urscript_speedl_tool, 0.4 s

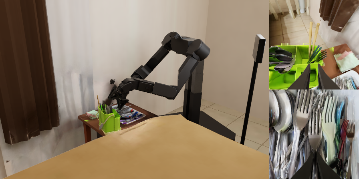R -120 831 1829, -24 95 -18, -60 0 80, 6. L -178 659 1626, -78 57 -27, -37 -6 93, 14. Camera 868, 0 34 94, 100 0 0

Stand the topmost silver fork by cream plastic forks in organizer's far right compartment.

speedl(in_tool([-0.031, -0.005, -0.063, 0.06, 0.03, -0.03]), a=5) # right
rq_move(255) # right
speedl(in_tool([-0.017, -0.017, -0.090, -0.46, -0.20, -0.18]), a=5) # left
rq_move(218) # left
